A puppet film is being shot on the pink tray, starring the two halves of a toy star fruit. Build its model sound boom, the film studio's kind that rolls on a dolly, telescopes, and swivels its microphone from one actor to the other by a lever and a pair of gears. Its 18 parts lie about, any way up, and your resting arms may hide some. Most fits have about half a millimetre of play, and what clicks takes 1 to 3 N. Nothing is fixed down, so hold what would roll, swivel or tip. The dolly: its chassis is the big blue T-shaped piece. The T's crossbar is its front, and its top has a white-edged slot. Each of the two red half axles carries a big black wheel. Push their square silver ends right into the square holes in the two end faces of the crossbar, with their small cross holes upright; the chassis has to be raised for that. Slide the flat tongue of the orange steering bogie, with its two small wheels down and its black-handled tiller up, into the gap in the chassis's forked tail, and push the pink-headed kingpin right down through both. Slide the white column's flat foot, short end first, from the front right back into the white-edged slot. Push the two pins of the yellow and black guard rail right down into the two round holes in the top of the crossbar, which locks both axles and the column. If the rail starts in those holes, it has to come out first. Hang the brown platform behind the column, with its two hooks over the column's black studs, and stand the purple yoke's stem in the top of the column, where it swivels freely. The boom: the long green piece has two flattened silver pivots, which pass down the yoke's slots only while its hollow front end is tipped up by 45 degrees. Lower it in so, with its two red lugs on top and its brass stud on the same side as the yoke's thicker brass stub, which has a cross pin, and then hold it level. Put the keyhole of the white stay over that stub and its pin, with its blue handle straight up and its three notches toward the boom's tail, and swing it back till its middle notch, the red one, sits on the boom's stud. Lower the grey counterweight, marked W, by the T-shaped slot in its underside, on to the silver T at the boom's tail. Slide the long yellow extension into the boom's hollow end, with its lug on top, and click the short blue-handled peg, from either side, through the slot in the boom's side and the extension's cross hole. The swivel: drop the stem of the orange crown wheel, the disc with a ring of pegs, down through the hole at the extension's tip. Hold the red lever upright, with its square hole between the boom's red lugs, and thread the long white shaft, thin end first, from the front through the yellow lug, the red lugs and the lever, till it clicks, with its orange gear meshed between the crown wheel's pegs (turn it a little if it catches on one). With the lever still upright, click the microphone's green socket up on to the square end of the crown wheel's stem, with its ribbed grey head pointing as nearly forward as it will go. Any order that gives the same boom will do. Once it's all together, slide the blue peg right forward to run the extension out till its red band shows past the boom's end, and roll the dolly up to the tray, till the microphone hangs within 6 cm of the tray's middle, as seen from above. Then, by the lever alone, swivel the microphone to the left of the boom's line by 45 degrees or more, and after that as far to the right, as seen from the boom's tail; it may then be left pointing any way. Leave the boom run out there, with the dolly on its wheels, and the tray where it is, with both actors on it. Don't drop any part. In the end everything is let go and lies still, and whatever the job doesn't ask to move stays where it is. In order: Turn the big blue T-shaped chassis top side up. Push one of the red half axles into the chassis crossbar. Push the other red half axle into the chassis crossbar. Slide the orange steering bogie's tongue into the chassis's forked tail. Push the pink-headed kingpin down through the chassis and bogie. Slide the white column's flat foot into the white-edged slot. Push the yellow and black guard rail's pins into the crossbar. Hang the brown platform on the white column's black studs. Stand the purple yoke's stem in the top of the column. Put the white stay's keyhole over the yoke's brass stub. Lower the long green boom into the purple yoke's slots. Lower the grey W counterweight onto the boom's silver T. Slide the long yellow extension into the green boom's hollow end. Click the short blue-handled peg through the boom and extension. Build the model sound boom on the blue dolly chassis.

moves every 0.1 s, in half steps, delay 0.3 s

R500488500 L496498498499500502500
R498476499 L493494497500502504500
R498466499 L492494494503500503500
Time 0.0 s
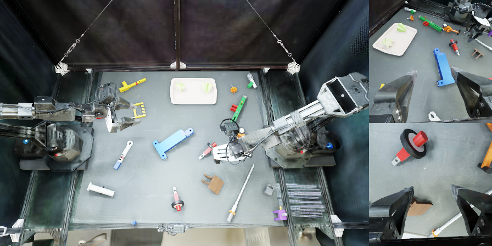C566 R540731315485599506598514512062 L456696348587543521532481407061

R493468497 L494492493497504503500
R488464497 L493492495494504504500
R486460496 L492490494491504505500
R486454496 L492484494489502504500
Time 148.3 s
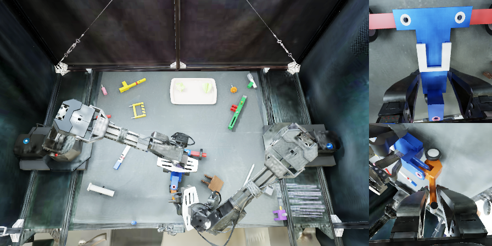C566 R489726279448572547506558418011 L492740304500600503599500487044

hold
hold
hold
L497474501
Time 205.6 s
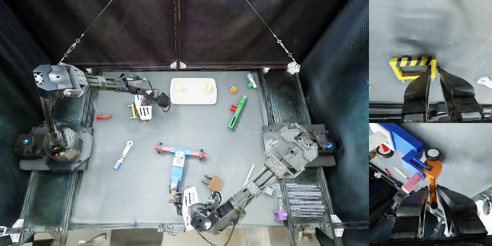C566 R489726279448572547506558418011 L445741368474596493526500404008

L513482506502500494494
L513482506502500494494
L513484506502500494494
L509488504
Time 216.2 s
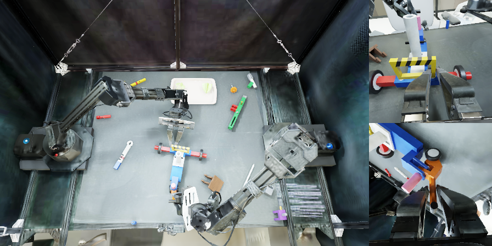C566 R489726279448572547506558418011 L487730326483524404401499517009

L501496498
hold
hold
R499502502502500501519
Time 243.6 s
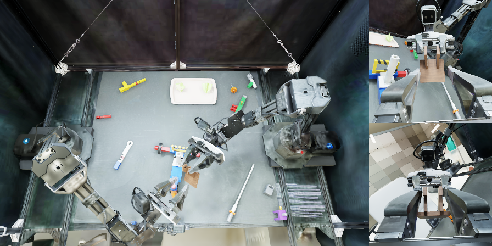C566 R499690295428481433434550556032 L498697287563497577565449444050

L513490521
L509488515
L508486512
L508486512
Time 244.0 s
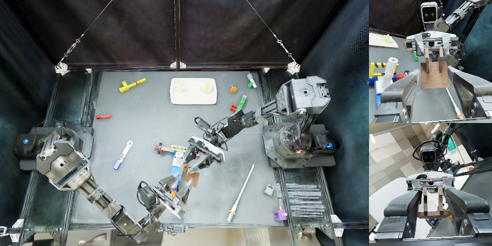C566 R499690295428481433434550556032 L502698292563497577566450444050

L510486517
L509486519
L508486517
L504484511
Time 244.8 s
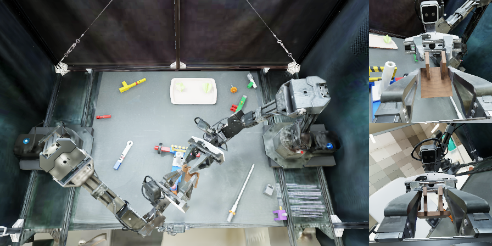C566 R499690295428481433434550556032 L505699295563497577566451444050

L501494503
hold
hold
hold
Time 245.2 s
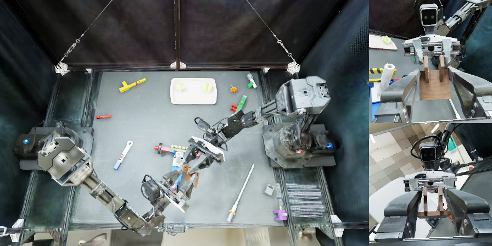C566 R499690295428481433434550556032 L504697296564497577566450444050

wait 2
L500502500500500500460
L500500500500500500460
L500500500500500500465
L499502502500500500470
L500500500500500500470
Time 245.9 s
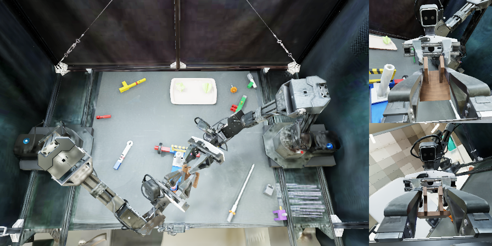C566 R499690295428481433434550556032 L505697296563497577566450444037

L498502499500500500470
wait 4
R500500500500500500514
R500498500500500500511
R500498500500500500509
hold
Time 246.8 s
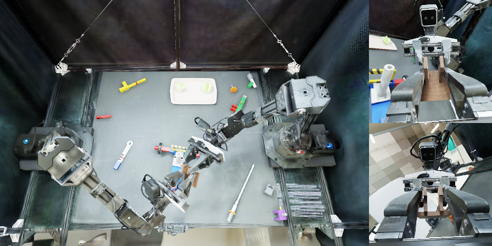C566 R499690295428481433434550556032 L505697296564497577566450444032

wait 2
R506500507
R510502511
R515502515
R514500519
R512500518
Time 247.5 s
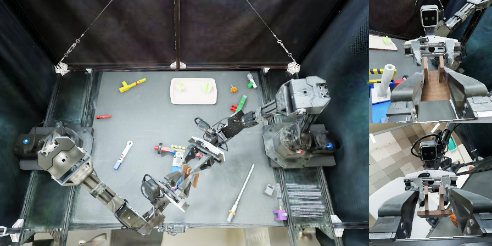C566 R500690295429482432434550556042 L504697296563497577566450444032

R513498516
R510496513
R510496511
R509496510
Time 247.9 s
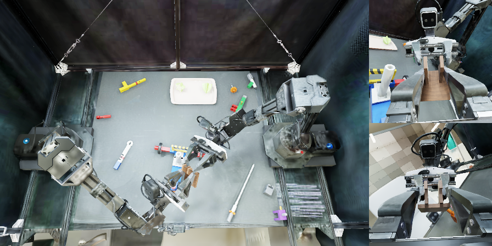C566 R502692297429482432435551556042 L504697296563497577566450444032

R510496513
R510498513
R507494514
R508498512
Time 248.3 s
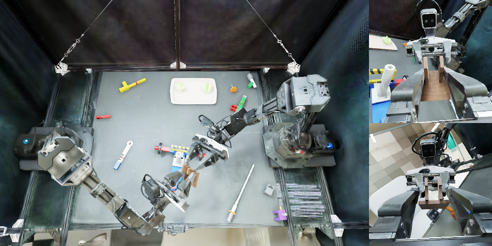C566 R503692298429482432435551555042 L504697296563497577566450444032

R509498510
R508496512
R510498513
R510498513
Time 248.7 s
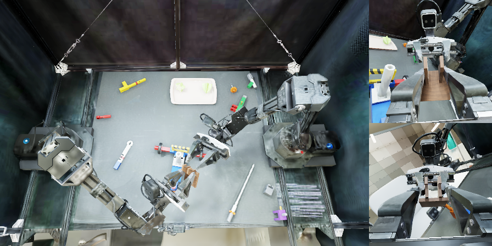C566 R505692300429482432434551555042 L504697296563497577566450444032

R510498511
R505496509
R504496506
R502496505
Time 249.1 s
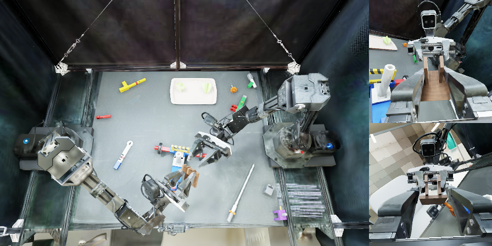C566 R506693301429482432434551555042 L504697296563497577566450444032

R502496505
R500496504
R500496504
R500496504
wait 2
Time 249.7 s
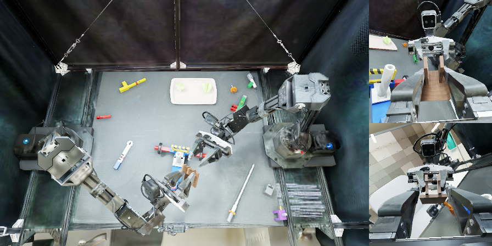C566 R507692302429482432434551556042 L504697296563497577566450444032

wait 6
R502508505502498494500 L491498507497498503490
R502514510507498490500 L480498511495498507490
R503520514509498484500 L472498519494496508490
R503522514508498482500 L469502517495496511490
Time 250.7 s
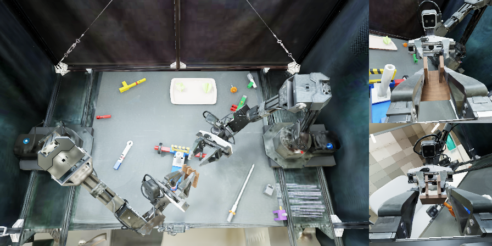C566 R507692302429482432434550556042 L504697296563497577566450444032

R502520510508498482484 L467504516494496515490
R501516507510498482484 L467504516493496517490
R502512505512498481490 L468504519492496518490
R499510506512500481500 L468506519492496518490
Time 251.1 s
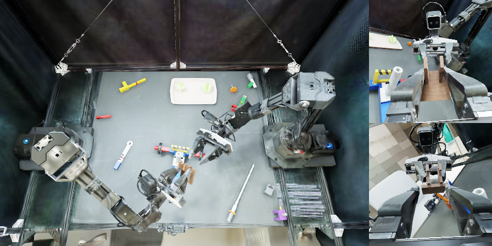C566 R507695304428491431438553558039 L500695299561503579569450448032

R499510506511500485500 L471506516493496517490
R497508507510500487500 L469508515492496518490
R496508509513502486500 L469508517492494518490
R493506510514504487500 L467508516491494520490
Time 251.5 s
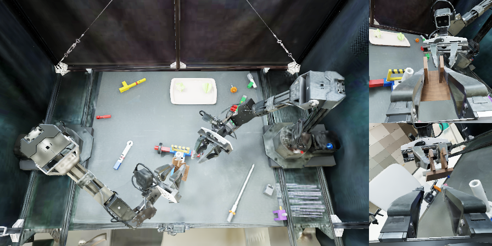C566 R508697305429503430443556560026 L495695302559513580574453453032

R493504510514504487500 L466508518491494520490
R493504506512502488500 L471508516493496517490
R493504506514504487500 L471514518493496517490
R492506508517506486500 L471520518492494518490
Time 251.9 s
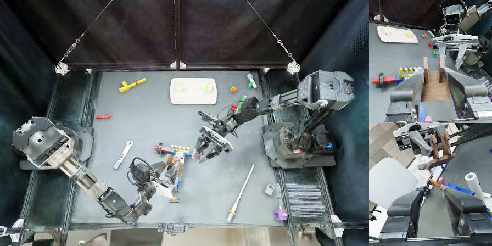C566 R509699306429515432450557565026 L490694304555523581580457458032

R494508508520506485500 L469520521491494520490
R493506506516504487500 L474520519493494517490
R493508506522508485500 L481526518493494517490
R493510510528512481500 L485536515492494518490
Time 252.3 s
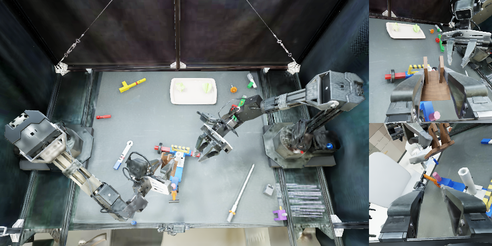C566 R509701308428526435456556571026 L486694305551531580584461462032

R493506506523510486500 L487532514495494515490
R491504505521510492500 L496534509493494517490
R490506509521512492500 L502536505492494518490
R492508509522514490500 L508544501491492520490
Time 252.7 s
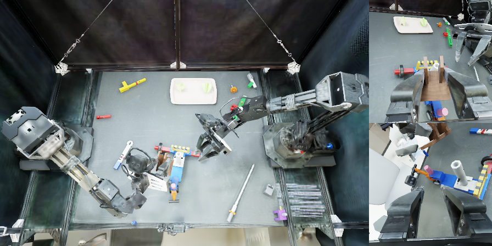C566 R510704309429541443467551579026 L482697307546540579588466466032

R491502507516510494500 L508536501496494514490
R489500504514508497500 L512538498495494515490
R491502505514510497500 L515540496493494517490
R489500506516512498500 L518546495492494518490
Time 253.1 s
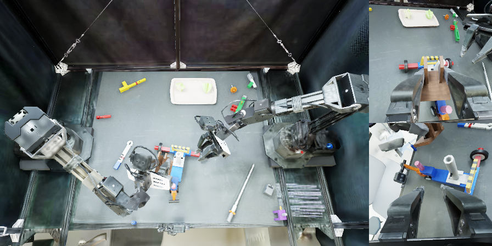C566 R510706311429554455477543588026 L482701307539549578592472471032

R491502507518512499500 L518546495491492520490
R491500507515510500500 L517542496492494518490
R491502507513512499500 L517544496492494518490
R493504506514512502500 L517544496492492518490
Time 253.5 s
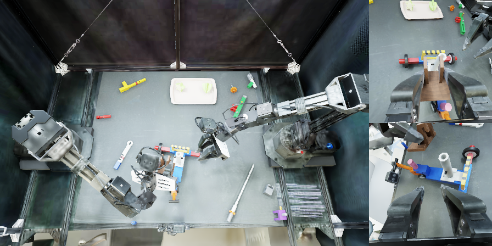C566 R510708312428559463483537591026 L483705306534554577594477474032

R493506506516514503500 L517546496492492518490
R495508507516514503500 L517544496491492520490
R498510506513512501500 L516542498492494518490
R499510508514514504500 L517540501494492515490
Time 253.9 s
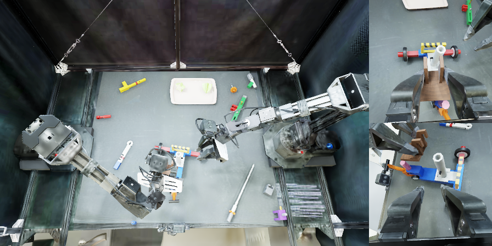C566 R510708313426562473490529595026 L486709304527562574596484478032

R499514508517516505500 L517544501494494515490
R500518511518518508500 L519544502494494515490
R499516508518514508500 L514540502496494514490
R497518512522512514500 L512534514498494510490
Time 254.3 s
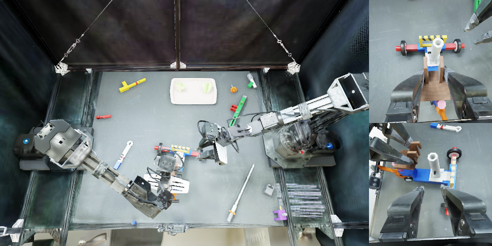C566 R510710315423563486499520598026 L489715302518569571598492482032

R498522514523516518500 L510532522499496506490
R497520512523514518500 L510526526
R498520510521510522500 L507522520
R497520512518508523500 L502522512
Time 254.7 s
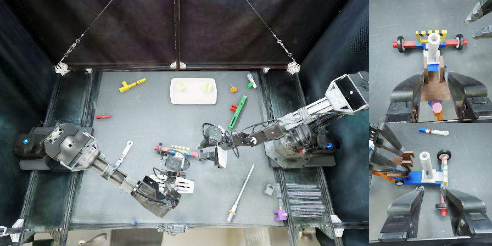C566 R510712317419559500509511599026 L491718302513571569599497485032

R497518512516506524500 L499520508
R496512505512504518500 L499520508
R498512504508502517500 L499520506
R499512502505500518500 L499520506
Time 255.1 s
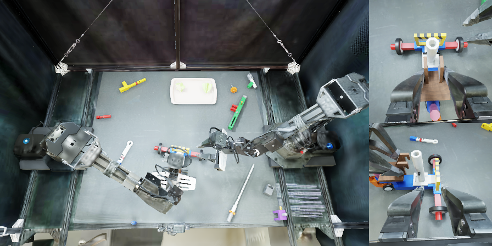C566 R511715320413548513516503599026 L493719304513572568599496486032

R498514504505498519500 L499514506
R497514501505498518500 L499508506
R497510501505498518500
R498510499504498515500
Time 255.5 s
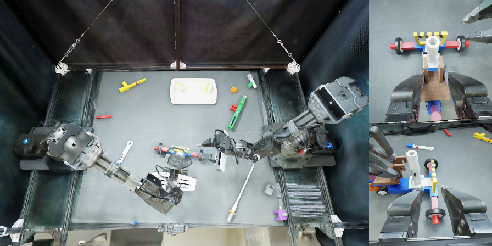C566 R511717321409538516518501598026 L492721305512572569599498485032

R499510497502496510500
R498512499
R497512501
R494510504
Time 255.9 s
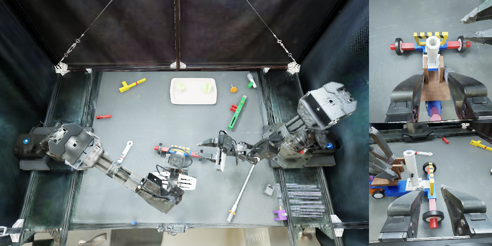C566 R510718323406529517518500598026 L492721305511572569599498486032

R494514508501500503500
R494512508
R493510506500500504500
R494510504
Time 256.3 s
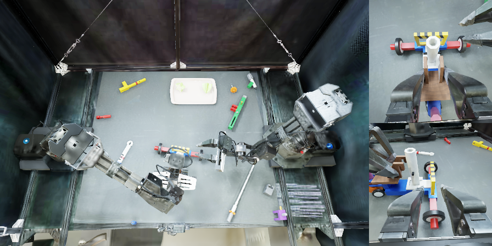C566 R510720322405528516516500599026 L492722305511572569599498486032

R494508504
R495506502
R496502500
R496500498
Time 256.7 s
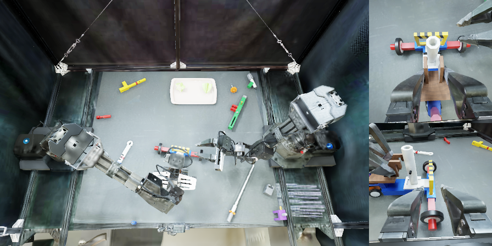C566 R509721323405527516516500599026 L492722305511572569599498486032

R496500498
hold
hold
R496500498
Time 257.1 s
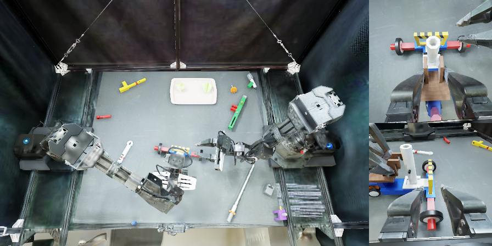C566 R509722324405527516516499599026 L492722305511572569599498486032

R496498498
hold
hold
hold
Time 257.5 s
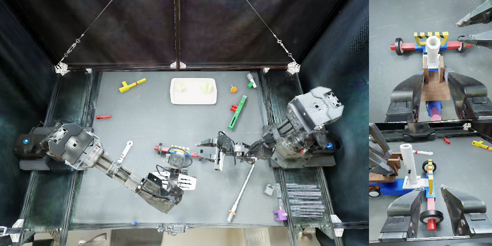C566 R509722324405527516516500599026 L492722305511571569599498486032

hold
R491500501499500502500
R484502502
R481504503
R482502501497500501500
R487504501
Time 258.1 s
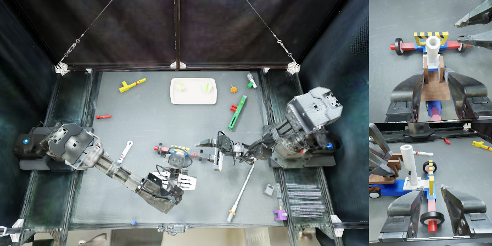C566 R508722324405526516516500599026 L492722305511571569599498486032

R487504499
R488504502
R488504502
R489506500
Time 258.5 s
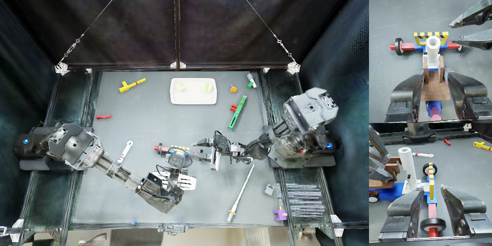C566 R505722324405525516517501599026 L492722305511571569599498486032

R489504500
R489504500
R493502501
R493504501
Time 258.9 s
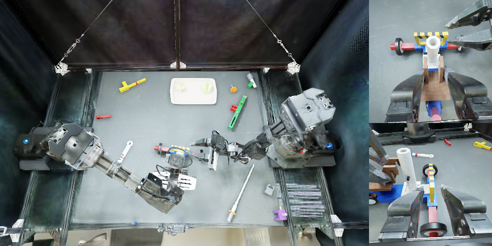C566 R503723324405525516517501599026 L492722305511572569599498486032

R491504501
R490504502
R489502500
R490504502
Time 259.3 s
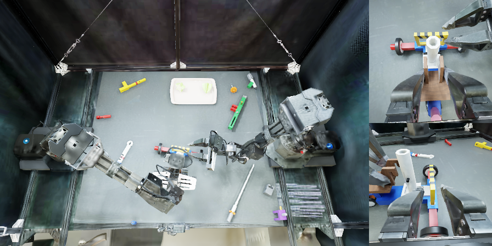C566 R502723324405525516516501599026 L492722305511572569599498486032

R490504502
R493502501
R496500500
hold
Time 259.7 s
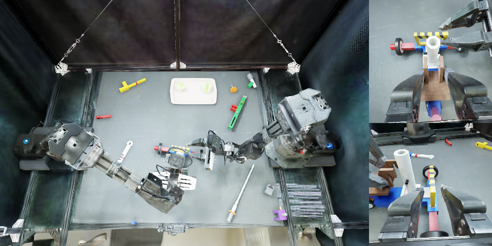C566 R500724325405525516516501599026 L492722305511572569599498486032

hold
hold
R500500500500500500474
R500500500500500500474
R500500500500500500487
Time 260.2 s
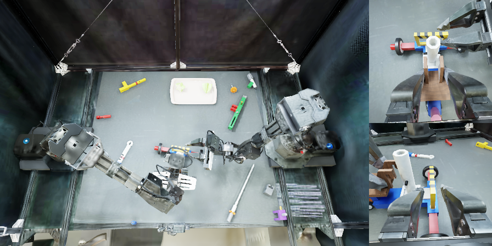C566 R499724325405525516516501599026 L492722305511572569599498486032

R500498500499500502493
R499498497499500502493
R500500500500500500493
hold
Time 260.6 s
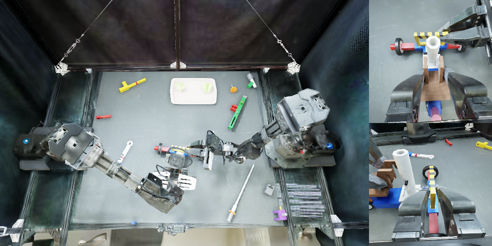C566 R499724325405526516516502599008 L492722305511572569599498486032

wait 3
L500502500
L499502502504500502490
L501502503
L500502504
L501500503
L503500503
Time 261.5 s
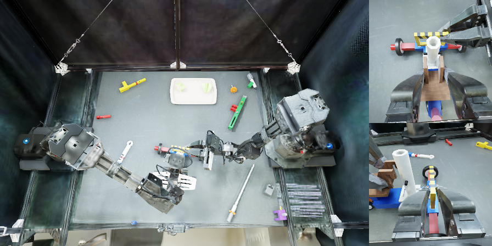C566 R499724325405525515516502599008 L492722305511571570599499486032

L504500506
L504498506
L504498506
L502500505
L501500507
L502500505
L503500512
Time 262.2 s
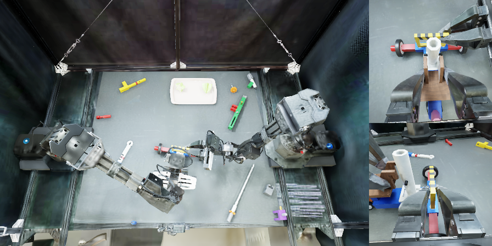C566 R499724325405525515516502599008 L492722306510571570599499486032

L504500517
L504500517
L503498519
L505496519
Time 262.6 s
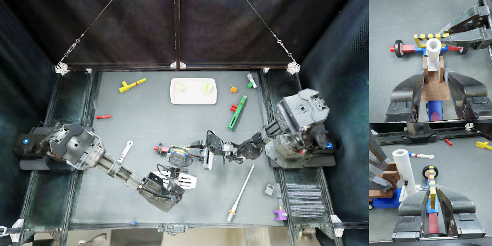C566 R499724325405525515516502599008 L492723307510571570599500486032

L505498524
L505498524
L502498520
L503496519
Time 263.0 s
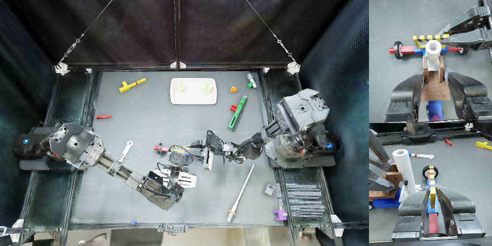C566 R499724325405526516517501599008 L493723308511571570599500484032

L502496516
L501498518
L502498516
L501496513
L500494504
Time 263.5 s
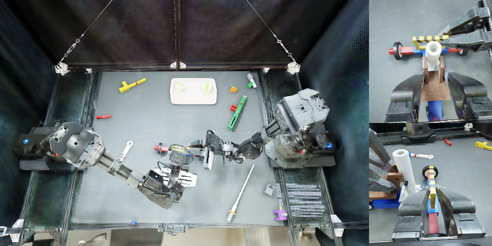C566 R499724325405526516517501599008 L493723309511571570599499485032

L501494494
L501494494
L501494494
L500494496
